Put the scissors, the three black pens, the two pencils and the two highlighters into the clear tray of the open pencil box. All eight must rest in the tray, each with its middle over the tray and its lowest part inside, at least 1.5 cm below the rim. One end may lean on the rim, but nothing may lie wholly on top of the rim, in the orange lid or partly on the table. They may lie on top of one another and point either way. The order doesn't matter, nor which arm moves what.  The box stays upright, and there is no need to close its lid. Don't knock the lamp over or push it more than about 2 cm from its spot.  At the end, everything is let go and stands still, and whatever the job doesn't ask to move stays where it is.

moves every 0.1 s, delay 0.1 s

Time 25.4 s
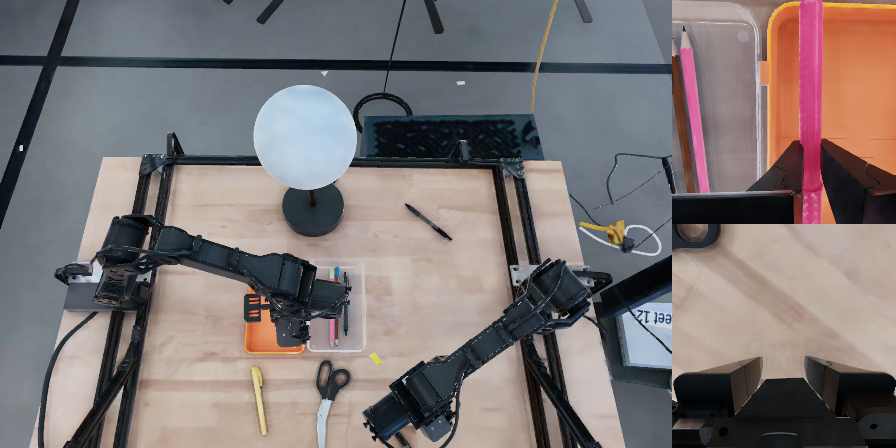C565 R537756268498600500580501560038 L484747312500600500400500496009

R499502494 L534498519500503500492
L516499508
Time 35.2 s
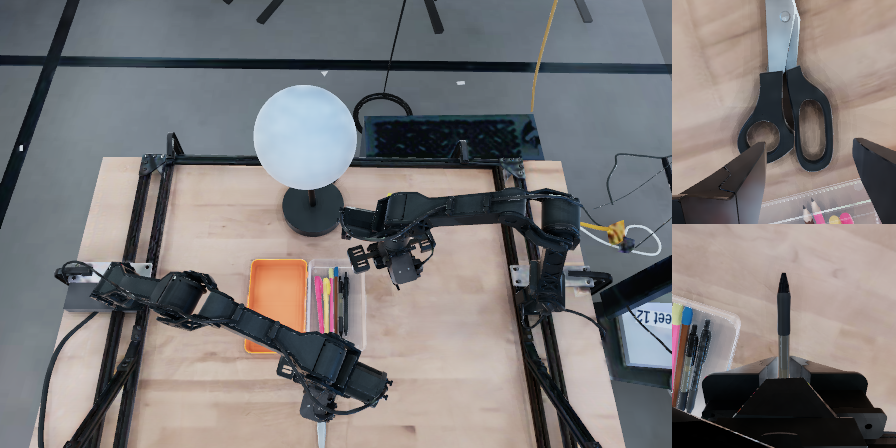C565 R530746339501600502596499526010 L498753276500600500405500530045

R456498451498521502491 L500515472500503500500
R467499462499514501491 L500508487
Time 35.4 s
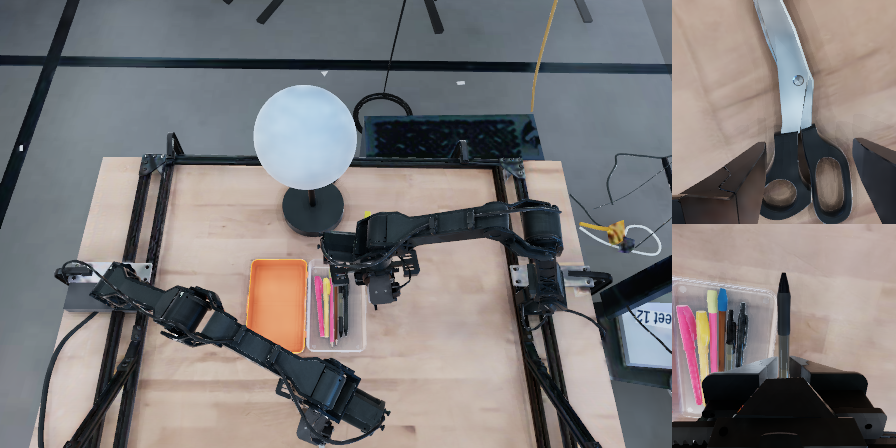C565 R521746329499600501600500510010 L497756268500600500406500534045

R475499472499508501491 L500503496
R487499486500503501491
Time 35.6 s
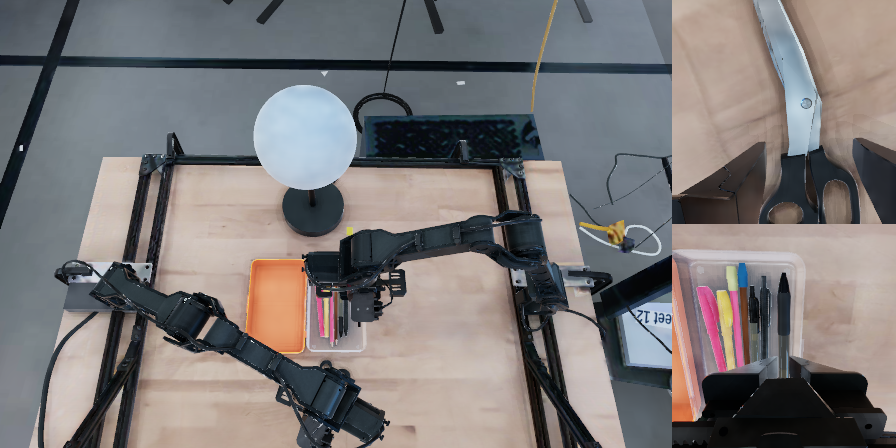C565 R515746321499600501600501501010 L497758266500600500406499534045

R496499495
hold
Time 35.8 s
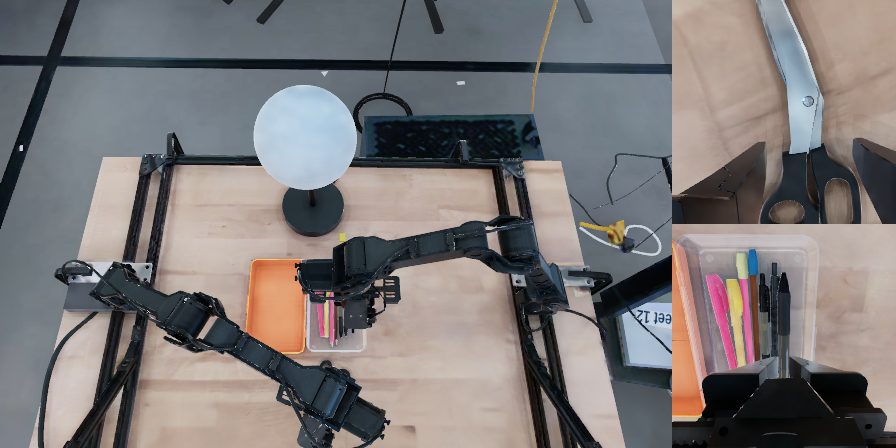C565 R512746319499600501600501499010 L498758266500600500406500534045

hold
hold
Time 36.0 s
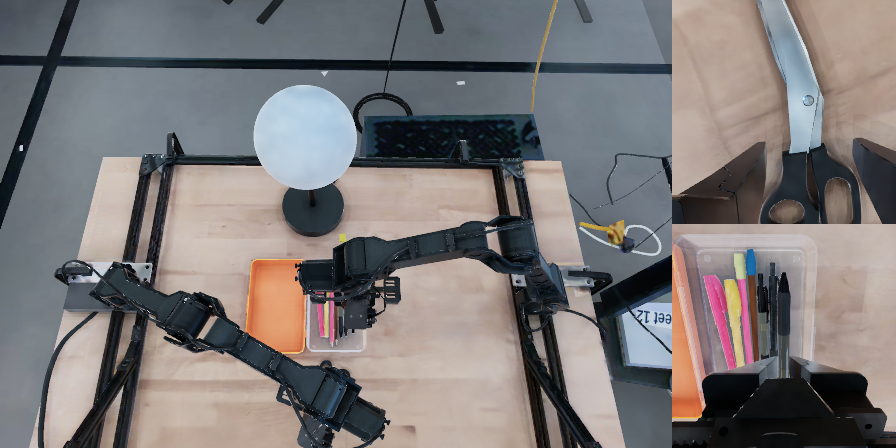C565 R513746319499600501600501499010 L498758266500600500406500534045

hold
hold
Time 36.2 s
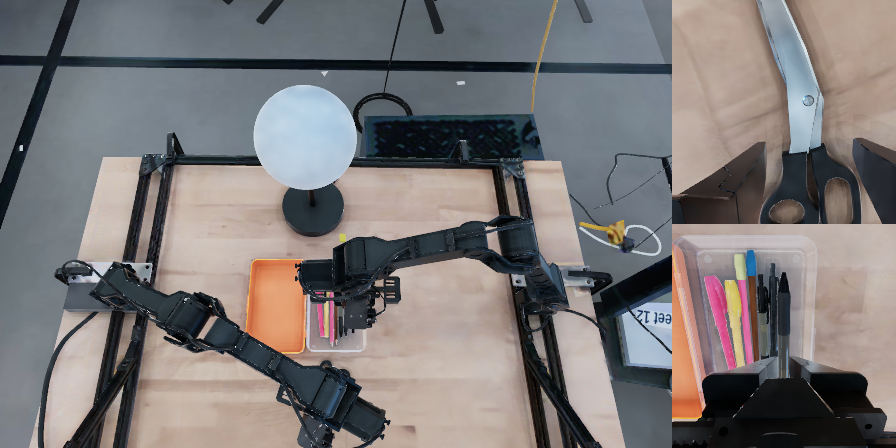C565 R513746319499600501600501499010 L498758266500600500406500534045

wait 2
R499508500 L500508500
R499517501 L500516500
R499524500 L500516500
